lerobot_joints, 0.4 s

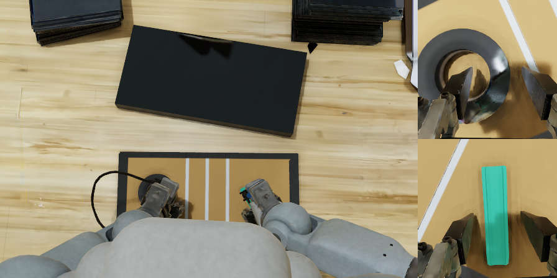R joints -55 44 -44 104 63 -35 39, 207 -120 28, 22 14 -97, 55 -84 0, 51. L joints 78 -55 20 -104 -46 34 -38, 213 98 33, 35 -14 -93, -36 -93 0, 52. Camera 86 -9 1443, 20 1 -98, 6 -100 0
{"right_j1.pos": -54.8, "right_j2.pos": 44.5, "right_j3.pos": -44.3, "right_j4.pos": 104.0, "right_j5.pos": 63.2, "right_j6.pos": -35.2, "right_j7.pos": 38.9, "right_grip.pos": 50, "left_j1.pos": 78.3, "left_j2.pos": -55.1, "left_j3.pos": 19.8, "left_j4.pos": -104.1, "left_j5.pos": -46.5, "left_j6.pos": 34.5, "left_j7.pos": -37.7, "left_grip.pos": 51}

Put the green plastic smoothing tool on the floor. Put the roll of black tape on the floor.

{"right_j1.pos": -54.2, "right_j2.pos": 45.0, "right_j3.pos": -45.4, "right_j4.pos": 102.7, "right_j5.pos": 63.1, "right_j6.pos": -34.5, "right_j7.pos": 38.4, "right_grip.pos": 50, "left_j1.pos": 76.6, "left_j2.pos": -54.8, "left_j3.pos": 22.0, "left_j4.pos": -102.7, "left_j5.pos": -47.6, "left_j6.pos": 32.9, "left_j7.pos": -37.9, "left_grip.pos": 50}
